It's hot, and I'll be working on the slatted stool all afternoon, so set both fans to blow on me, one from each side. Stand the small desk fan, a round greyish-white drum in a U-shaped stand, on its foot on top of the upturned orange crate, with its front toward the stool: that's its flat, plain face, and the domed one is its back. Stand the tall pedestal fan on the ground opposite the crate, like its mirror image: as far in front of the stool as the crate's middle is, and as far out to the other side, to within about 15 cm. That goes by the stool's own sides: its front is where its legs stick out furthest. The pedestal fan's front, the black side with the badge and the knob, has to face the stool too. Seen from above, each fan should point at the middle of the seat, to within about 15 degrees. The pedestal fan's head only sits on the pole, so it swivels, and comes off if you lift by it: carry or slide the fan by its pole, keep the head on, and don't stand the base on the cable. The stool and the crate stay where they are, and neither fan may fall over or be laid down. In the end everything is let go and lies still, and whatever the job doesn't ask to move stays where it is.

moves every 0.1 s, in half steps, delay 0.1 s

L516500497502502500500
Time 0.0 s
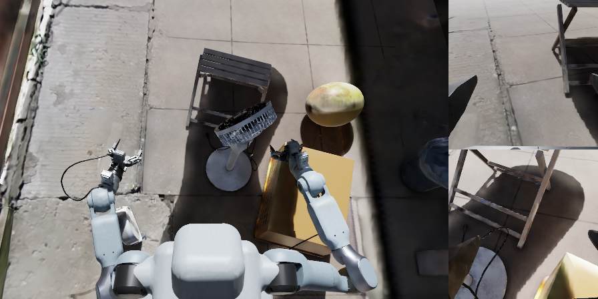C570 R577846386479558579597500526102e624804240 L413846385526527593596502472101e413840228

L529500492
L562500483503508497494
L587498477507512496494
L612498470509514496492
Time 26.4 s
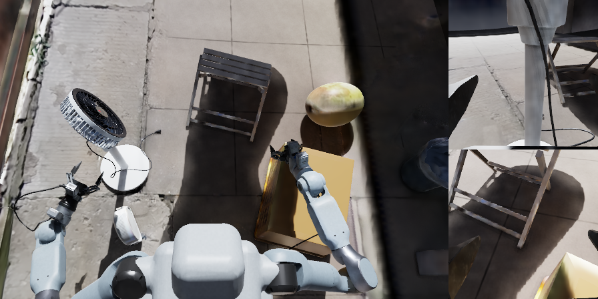C570 R577846386479558579597500526102e624804240 L380836348539504592592501461100e376793203

L533552405475472497500
L542558403473472498500
L546558402473472498500
L547560404472472496500
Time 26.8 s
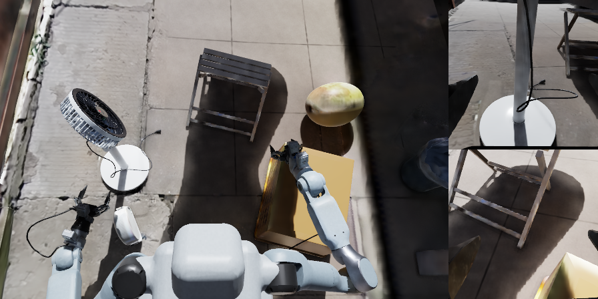C570 R577846386479558579597500526102e624804240 L385849329518522596598494483100e391787183

L549562404474474495500
L549564404474474495500e589466438
L549566406472472496500e591470446
L548564408472470496500
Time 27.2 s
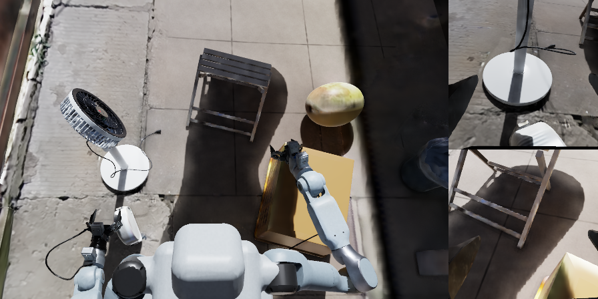C570 R577846386479558579597500526102e624804240 L393863309498541591599492506100e408779170

L550564409474472495500
L552566407474472495500
L550568407472472496500e534468485
L546558419476476495500e507472494
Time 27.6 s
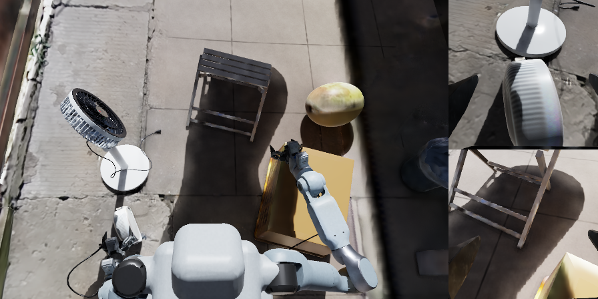C570 R577846386479558579597500526102e624804240 L401876290480557580595493529100e422774164

L546552429478480494500
L532538450485484497500
L524524468491490498500e475496505
L509512486e459496509
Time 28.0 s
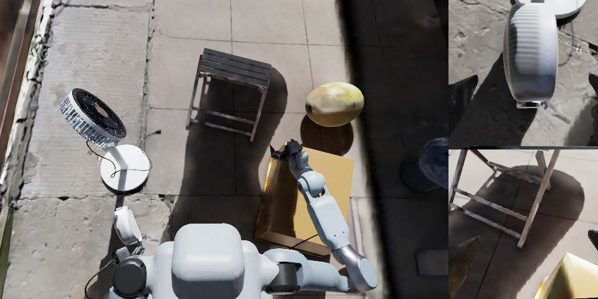C570 R577846386479558579597500526102e624804240 L407884279472566570591496541100e424772163

L509506496
L502502498
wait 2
L498508502
L495516507
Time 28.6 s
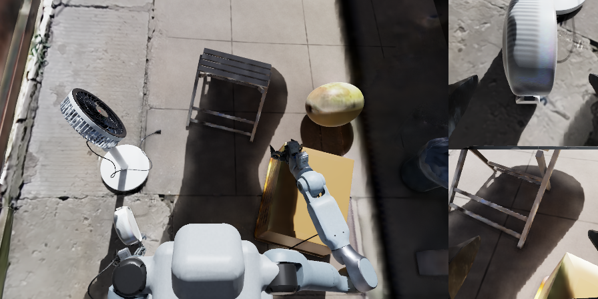C570 R577846386479558579597500526102e624804240 L408885279472566569591495541100e419773164

L492530518e461536519
L487538527500500502500e454550524
L488544539503502503500
L487550542505500503500
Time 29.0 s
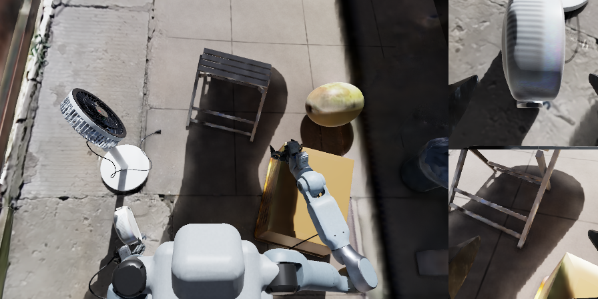C570 R577846386479558579597500526102e624804240 L406892284472566570591496541100e415781167

L483550545507500505500
L481546545507500505500
L484538540507500503500e482554529
L487532534e479544527
